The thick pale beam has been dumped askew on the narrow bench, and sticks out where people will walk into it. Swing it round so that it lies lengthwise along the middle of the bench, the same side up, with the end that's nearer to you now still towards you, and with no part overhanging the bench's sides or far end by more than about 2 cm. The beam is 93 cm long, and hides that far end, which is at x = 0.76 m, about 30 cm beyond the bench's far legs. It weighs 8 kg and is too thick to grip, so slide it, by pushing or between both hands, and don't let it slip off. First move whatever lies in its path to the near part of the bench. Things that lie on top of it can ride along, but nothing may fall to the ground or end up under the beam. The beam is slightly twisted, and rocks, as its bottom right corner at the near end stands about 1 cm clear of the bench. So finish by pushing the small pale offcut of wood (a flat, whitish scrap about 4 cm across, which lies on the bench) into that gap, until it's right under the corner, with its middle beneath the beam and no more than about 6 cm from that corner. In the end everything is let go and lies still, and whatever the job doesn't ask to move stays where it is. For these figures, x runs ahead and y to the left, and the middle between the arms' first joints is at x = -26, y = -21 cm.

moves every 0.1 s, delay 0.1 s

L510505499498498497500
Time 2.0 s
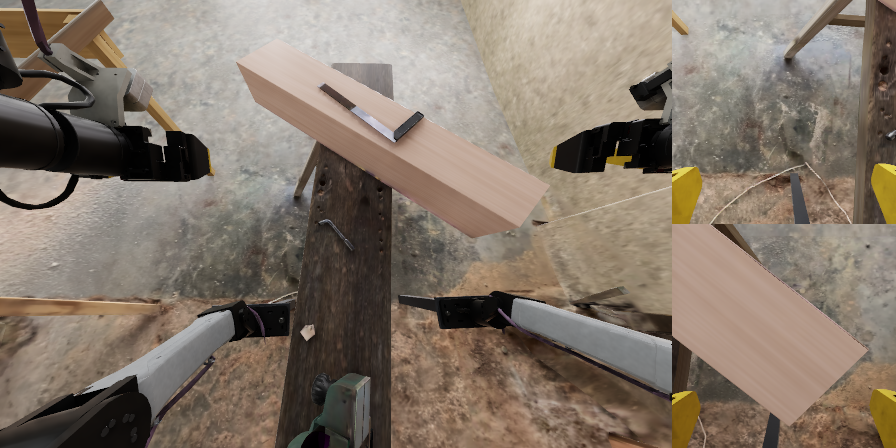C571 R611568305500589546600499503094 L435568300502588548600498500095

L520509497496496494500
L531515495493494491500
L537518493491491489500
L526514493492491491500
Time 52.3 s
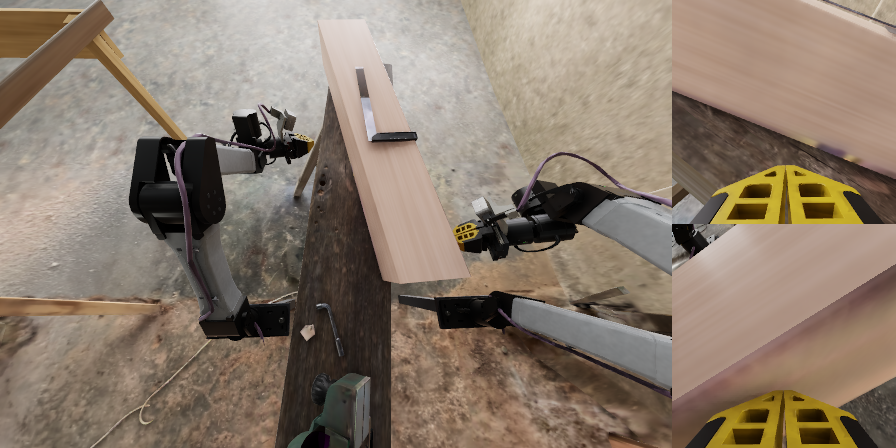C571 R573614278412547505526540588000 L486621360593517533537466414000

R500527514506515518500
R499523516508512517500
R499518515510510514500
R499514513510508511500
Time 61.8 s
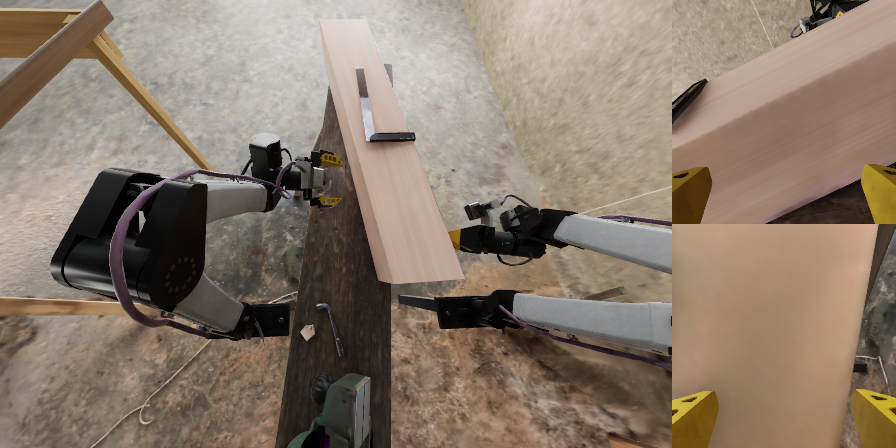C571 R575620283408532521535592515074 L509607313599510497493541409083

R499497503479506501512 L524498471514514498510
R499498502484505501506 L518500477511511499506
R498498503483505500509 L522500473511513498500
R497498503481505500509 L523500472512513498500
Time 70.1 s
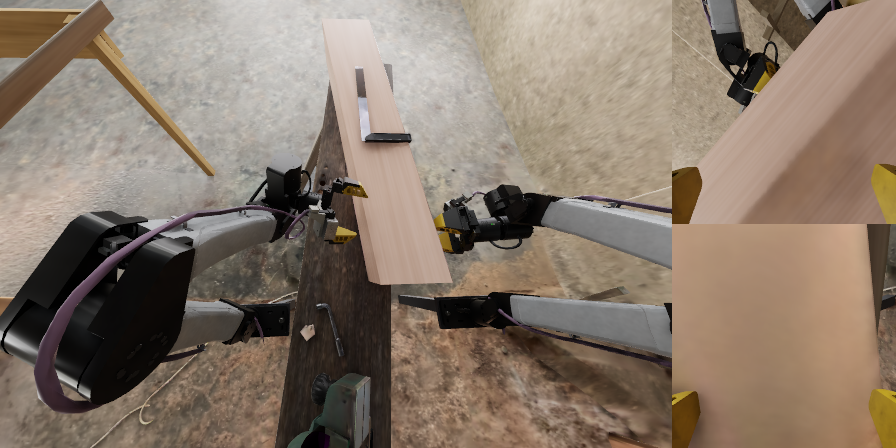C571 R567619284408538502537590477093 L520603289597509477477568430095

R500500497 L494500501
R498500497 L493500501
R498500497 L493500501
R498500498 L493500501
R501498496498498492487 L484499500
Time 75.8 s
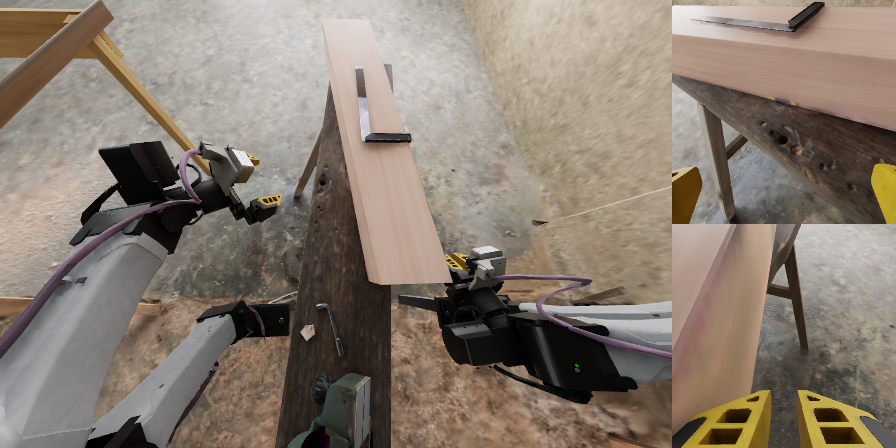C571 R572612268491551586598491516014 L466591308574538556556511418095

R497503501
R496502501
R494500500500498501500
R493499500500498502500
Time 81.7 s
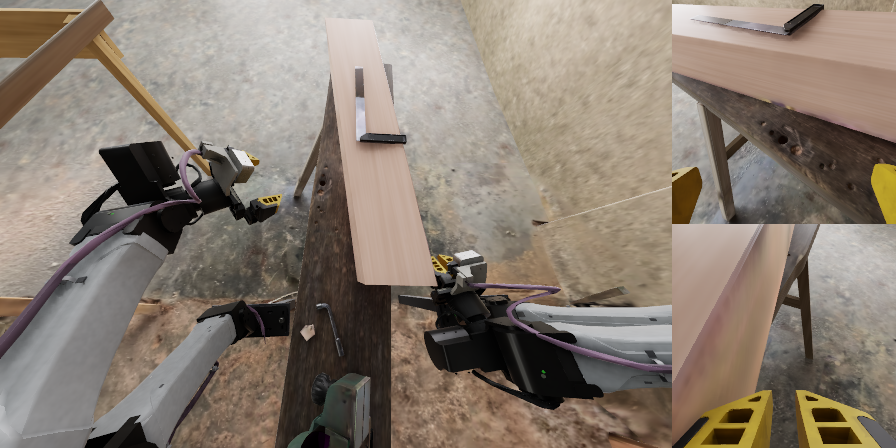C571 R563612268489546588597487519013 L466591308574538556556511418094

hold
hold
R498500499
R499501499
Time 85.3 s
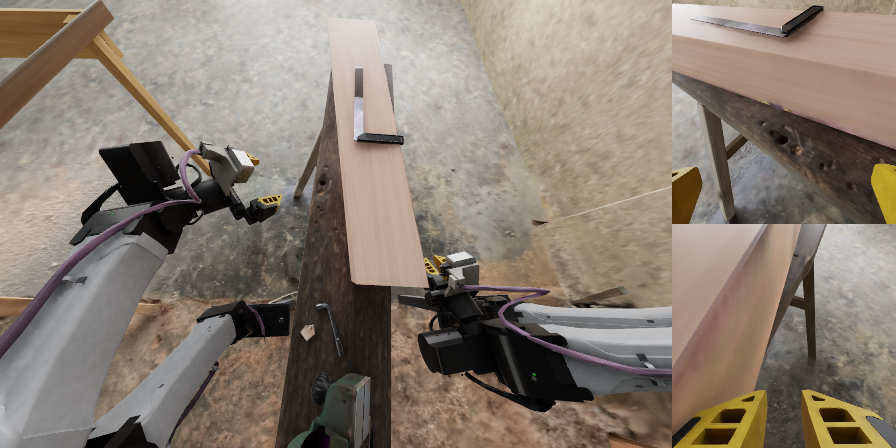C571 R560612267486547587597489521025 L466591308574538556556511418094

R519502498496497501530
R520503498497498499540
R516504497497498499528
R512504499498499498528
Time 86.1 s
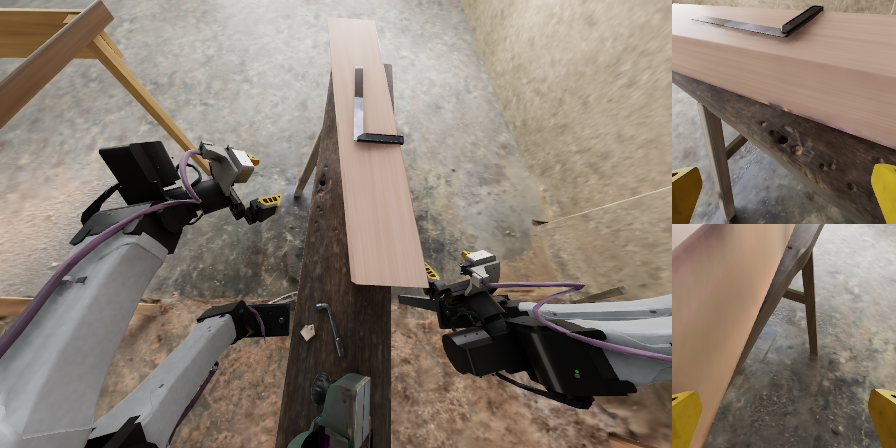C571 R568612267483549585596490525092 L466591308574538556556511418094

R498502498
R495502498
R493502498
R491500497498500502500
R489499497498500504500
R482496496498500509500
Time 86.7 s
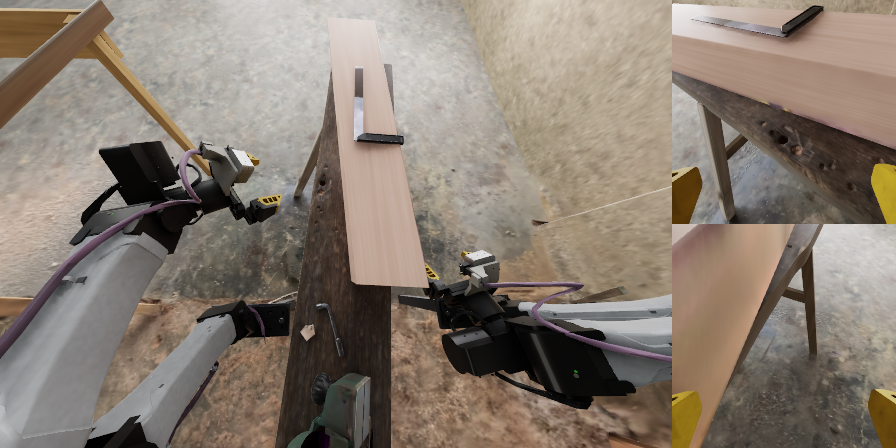C571 R568613267484550585596489524093 L466591308574538556556511418094

R476492495498500514500
R469487494498500520500
R461481493498500526500
R457477492498500529500
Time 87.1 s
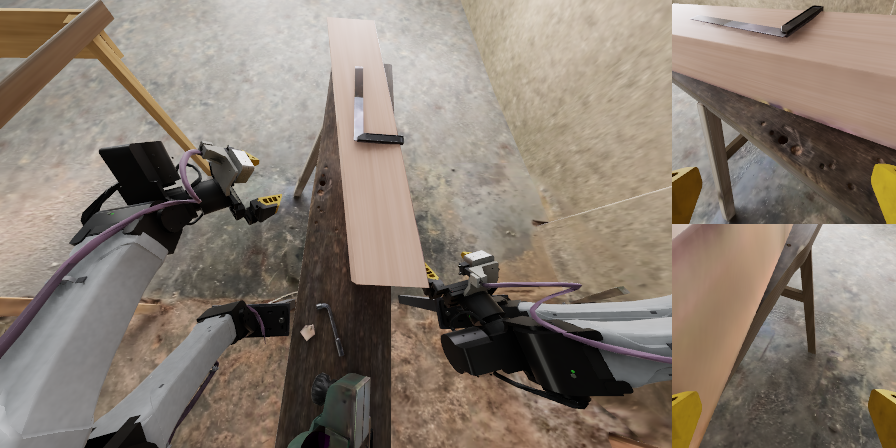C571 R568613266484550585596489524092 L466591308574538556556511418094

R453473492498500533500
R451472492498500534500
R448471491498500535500
R447470491498500535500
R446470491499500535500
R446470490499500534500
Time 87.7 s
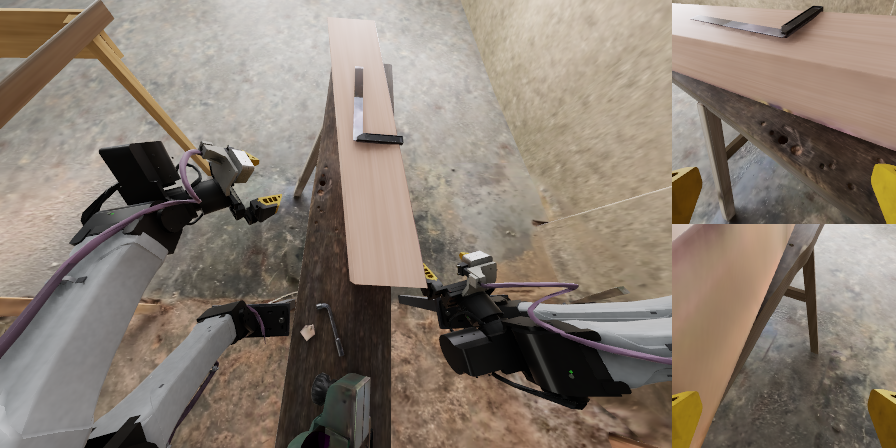C571 R567613266483550585596491525092 L466591308574538556556511418094

R446469490499500534500
R447469490499500534500
R447469491498500534500
R448470491499500533500
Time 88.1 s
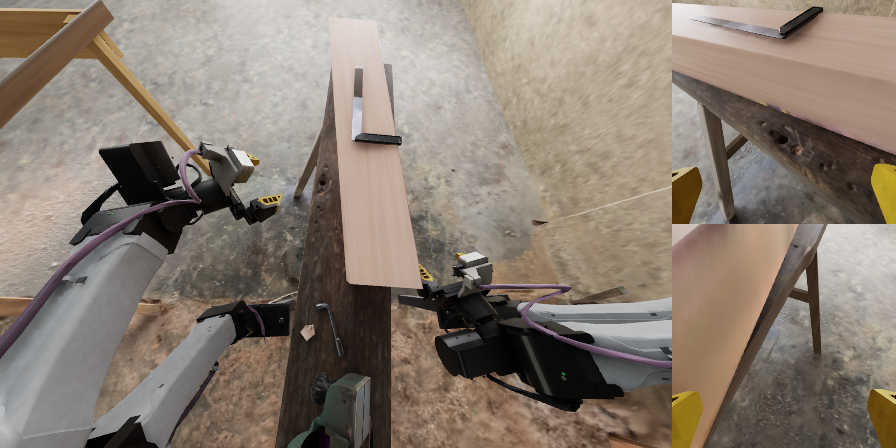C571 R564613266483549585597492524092 L466591308574538556556511418094

R447470490499500533500
R448470490499500533500
R448469490498500533500
R448469491498500532500
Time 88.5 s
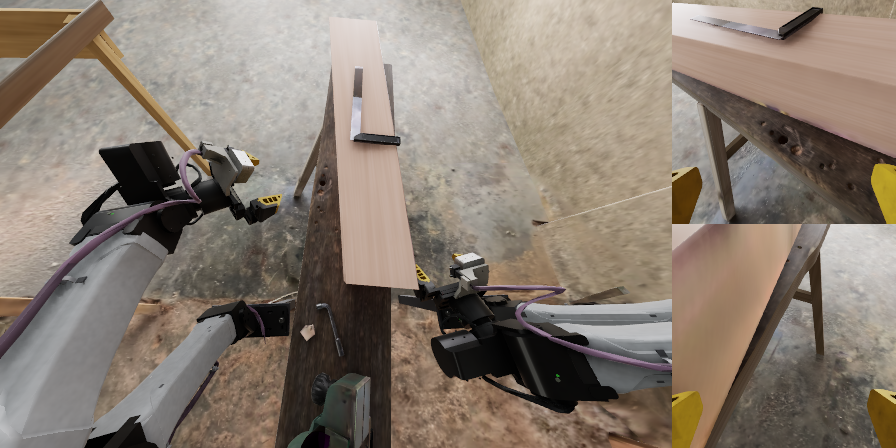C571 R563613265483549585597492524093 L466591308574538556556511418094

R500500500500500500500
R500500500500500500500
hold
hold
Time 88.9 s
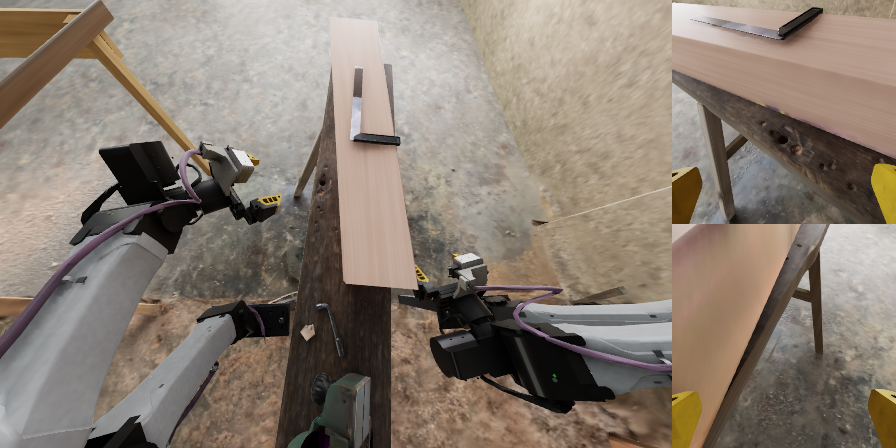C571 R563614265483550585597491524093 L466591308574538556556511418094

R497499499500499499500
R494498498500499498500
R491498498500499499500
R488496497499499501500
R482492496499499507500
R476489495498499513500
R466483494498499521500
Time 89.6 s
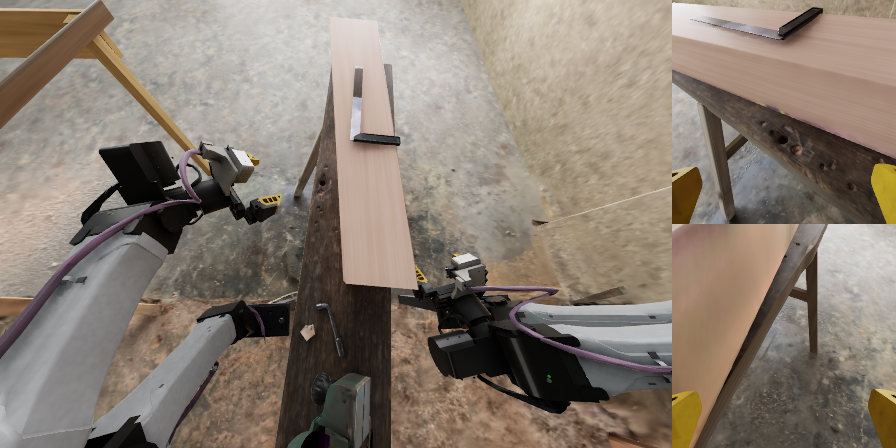C571 R563614265485550585596487524093 L466591308574538556556511418094

R457477492498500528500
R449471491499500532500
R442466490499500537500
R439466490499500537500
R438466490499500537500
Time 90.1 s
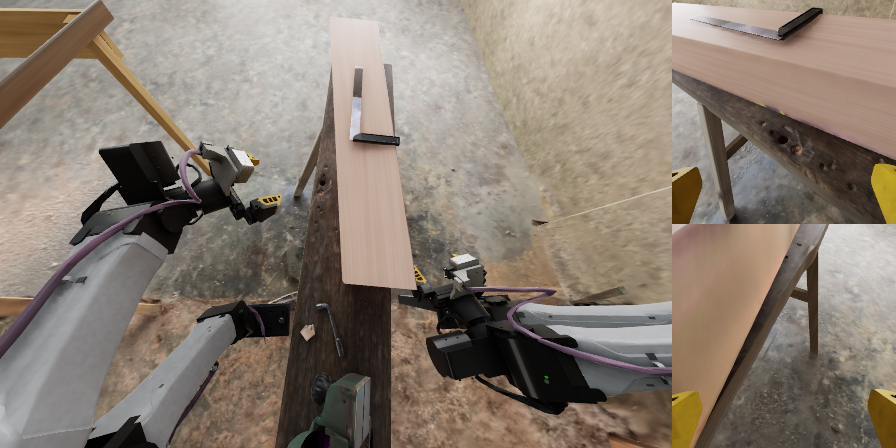C571 R561614265484550585596488525092 L466591308574538556556511418094

R438466490499501536500
R438466490499501536500
R439466490499501535500
R441467490499501535500
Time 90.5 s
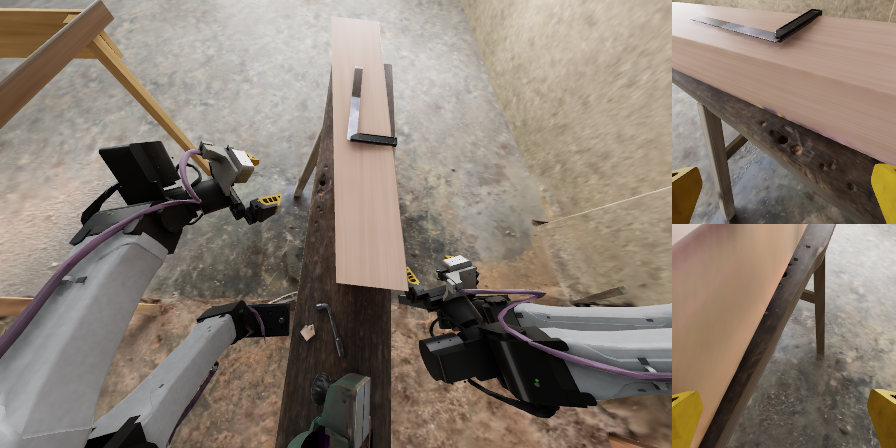C571 R557614264483549585596490525092 L466591308574538556556511418094

R441467491499502535500
R441467491499502535500
R453476492499501526500
R467485494498500518500
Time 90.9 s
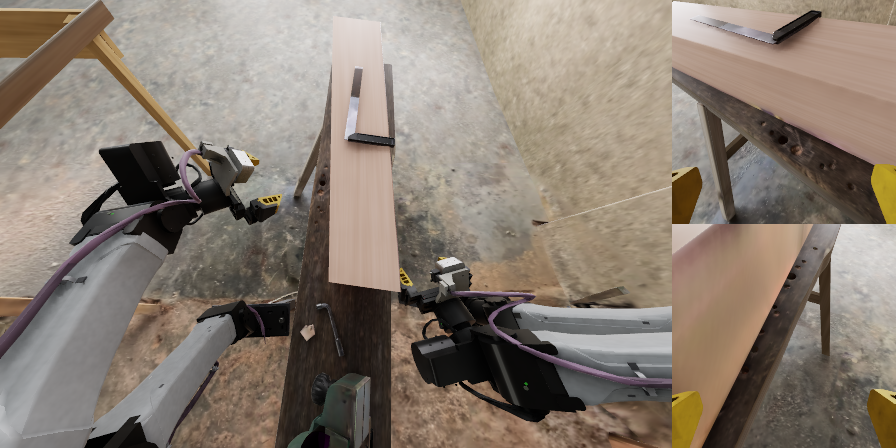C571 R553613263483549585597492525092 L466591308574538556556511418094

R481491497499500509500
R492498499499500502500
R486495497499500506500
R480491496499500510500
R471484495499500518500
R462477494499500525500
R455472493499501529500
R448467493500501534500
R445467492500502534500
R443467492500502533500
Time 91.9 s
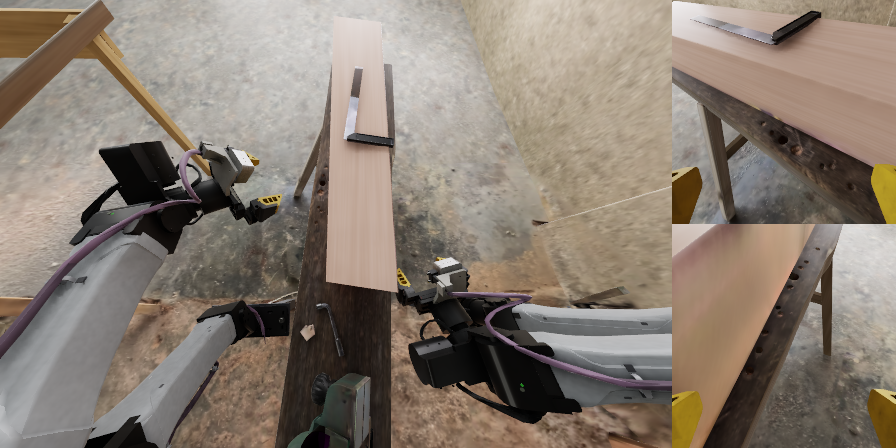C571 R552613263482549585597492525092 L466591308574538556556511418094

R442467492500502533500
R442468492500502533500
R444468493500502533500
R443468493500502532500
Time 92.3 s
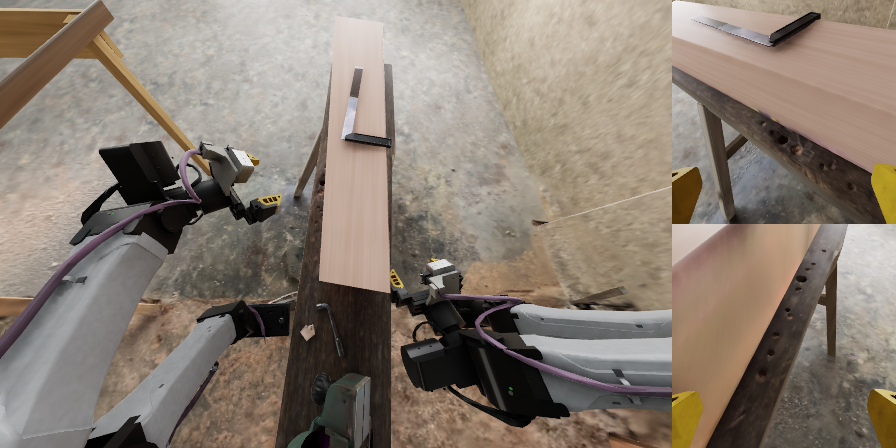C571 R547613262482548586597493524092 L466591308574538556556511418094

R444468493499502532500
R500500500500500500500
R500500500500500500500
R505501501
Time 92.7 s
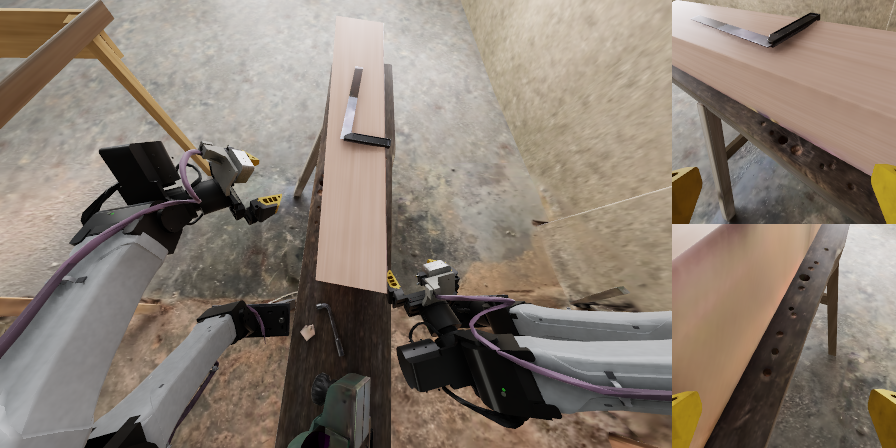C571 R547614262482549585597494524093 L466591308574538556556511418094

R504500501
R504499501
R504498502
R505497502
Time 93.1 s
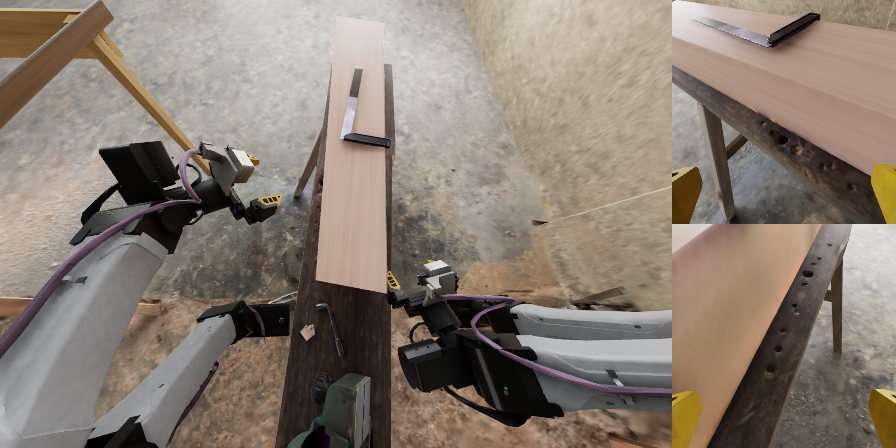C571 R547614262481550585597496524093 L466591308574538556556511418094

R505497502
R509495493496496497495
R512494484491492494495
R513494481489488488493
R512496482491486482495
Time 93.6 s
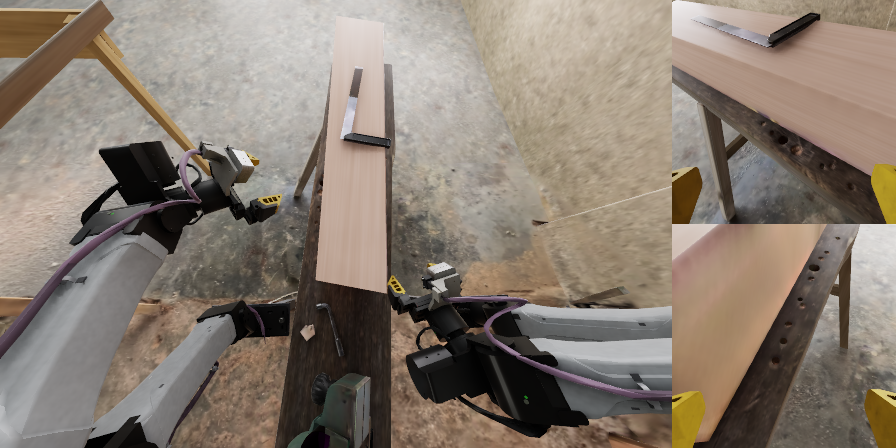C571 R548613258475556579595498532087 L466591308574538556556511418094

R509496483493485479493
R506496483494483478495
R505495483494483478494
R504495483493482478500
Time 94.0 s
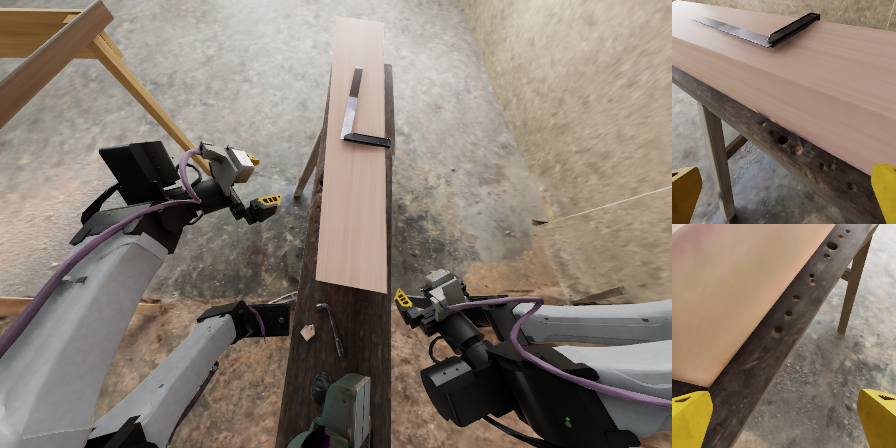C571 R549612252474566570587484547079 L466591308574538556556511418094

R502495482493482479493
R500496482493481479495
R498496481493481479493
R496497481493480479495
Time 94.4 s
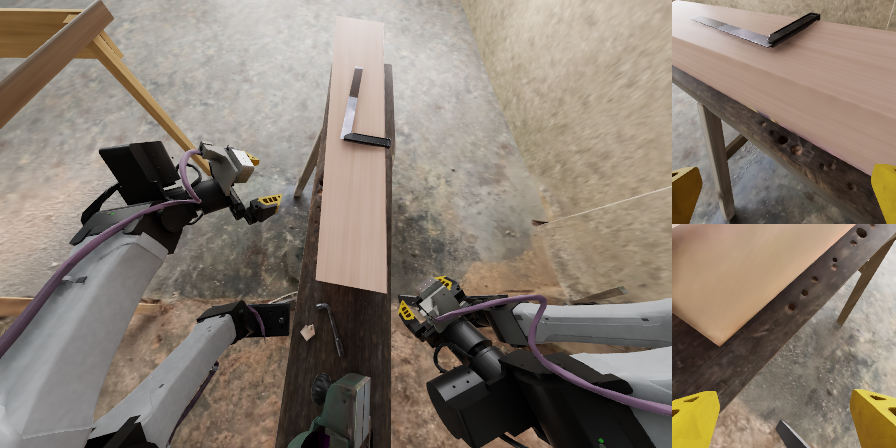C571 R548610247475576560574475563071 L466591308574538556556511418094

R494499481492480479492
R492500481492480480495
R490500481491480481492
R488500482491480481495
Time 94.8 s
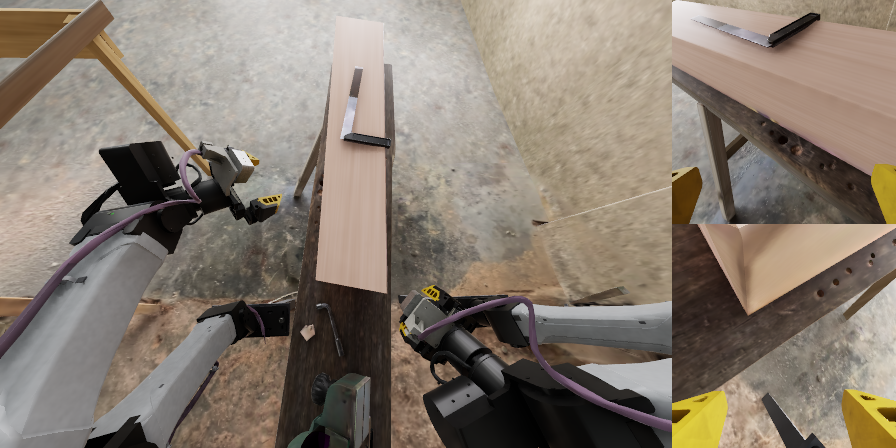C571 R544610240478586547552470580060 L466591308574538556556511418094

R485500483490480482495
R483501483489480483500
R481502483488479485500
R480502483488478486500
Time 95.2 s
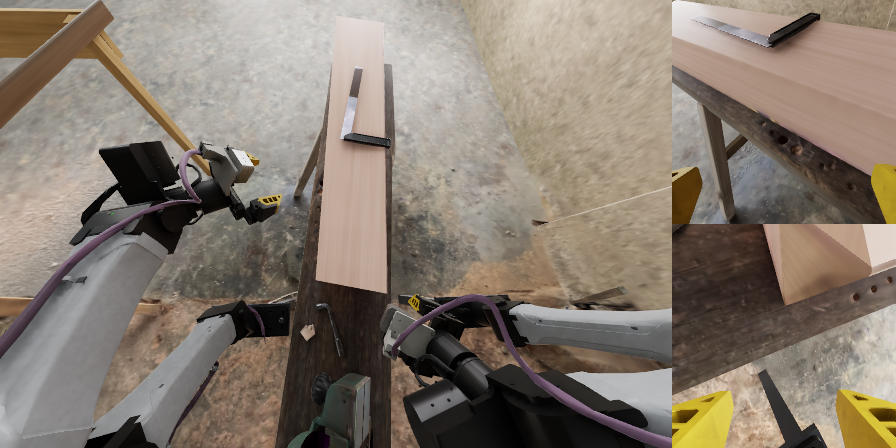C571 R538610235483592535534472590057 L466591308574538556556511418094

R477503483487478487500
R474503483487477488500
R471505484486477490500
R470505484485477492500
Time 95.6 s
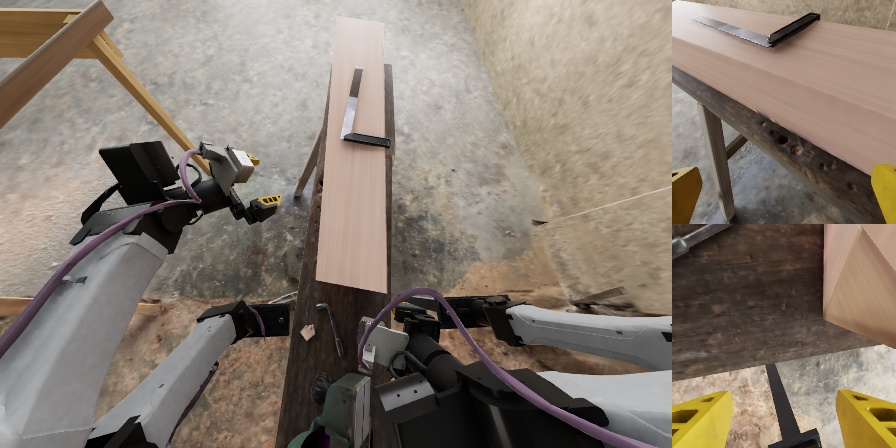C571 R530611231488597521512481597057 L466591308574538556556511418094

R467506485485476494500
R464506485484476496500
R462507486488475497500
R462508488492474499500
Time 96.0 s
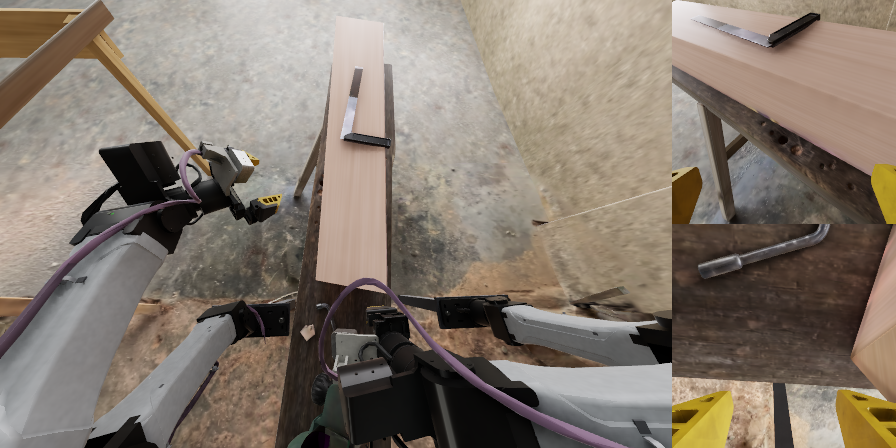C571 R520614227490599506490493599057 L466591308574538556556511418094

R461509490496473500500
R460510492499473501500
R458511495500473501500
R458512496501474501500
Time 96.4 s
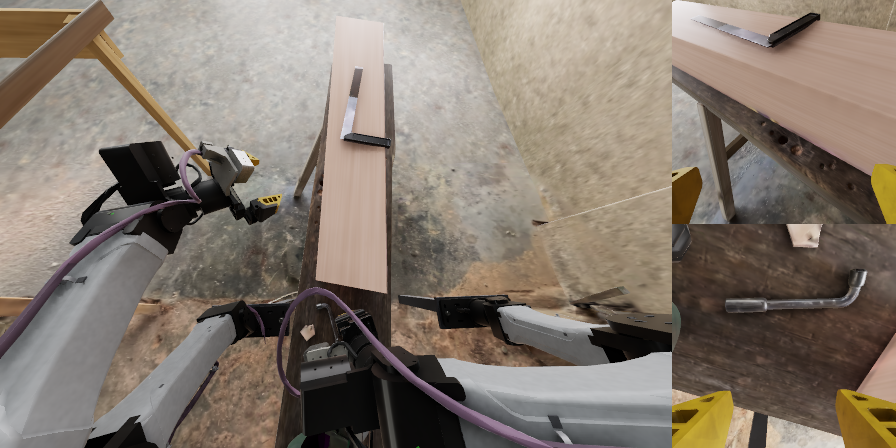C571 R507617224489599502461494592057 L466591308574538556556511418094

R470509498500480500500
R474509500500483500500
R478509501500485500500
R477509501500487500500
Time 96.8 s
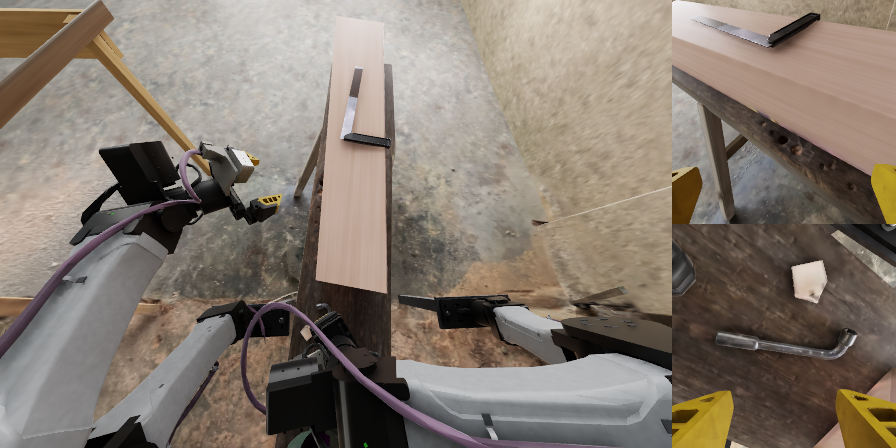C571 R499619223487599502447492584057 L466591308574538556556511418094

R480510502500489499500
R483509503499491499500
R486508503499493498500
R488508504499494498500
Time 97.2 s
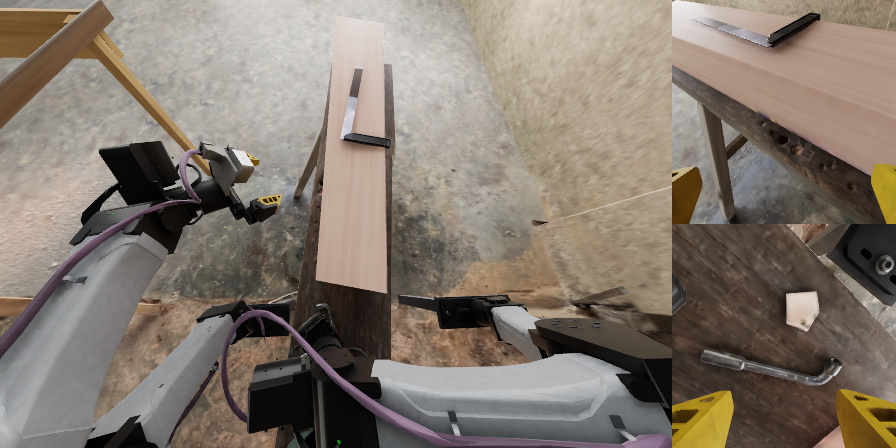C571 R494621223487599502439490578057 L466591308574538556556511418094

R489508503499495498500
R491509503499495498500
R491509504499495498500
R492508504499497497500
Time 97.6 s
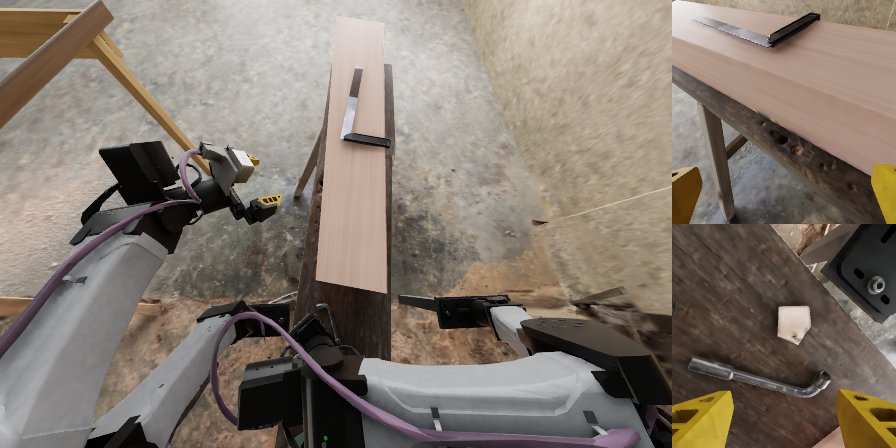C571 R491622223486599502434489575057 L466591308574538556556511418094

R494507504498498497500
R497507504498499497500
R500506503498500497500
R501506503498501497500
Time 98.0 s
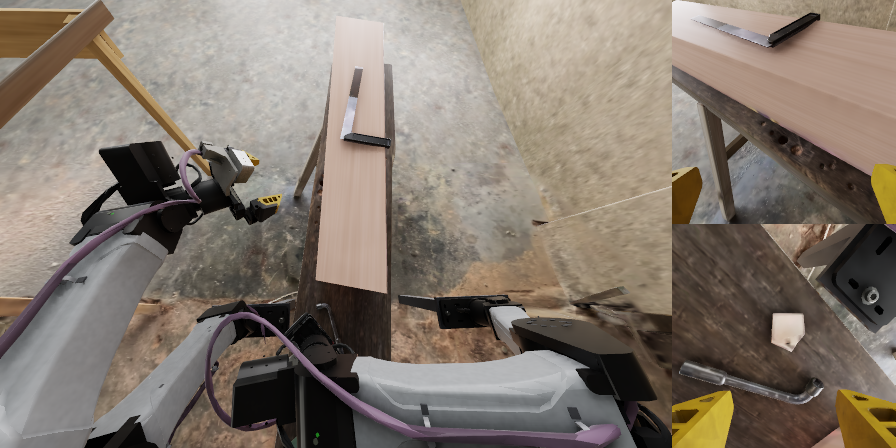C571 R490622223486599501433489573057 L466591308574538556556511418094

R501506503498501497500
R500506503498501497500
R500504501
hold
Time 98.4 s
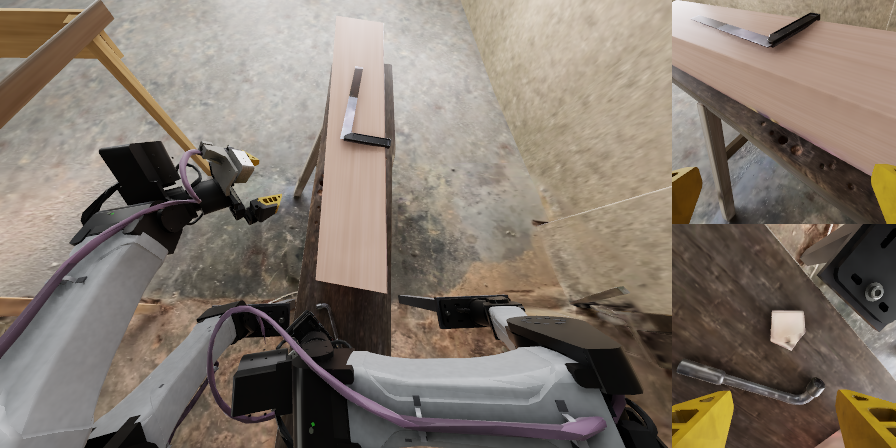C571 R490624224488599500433492574057 L466591308574538556556511418094

hold
hold
hold
hold
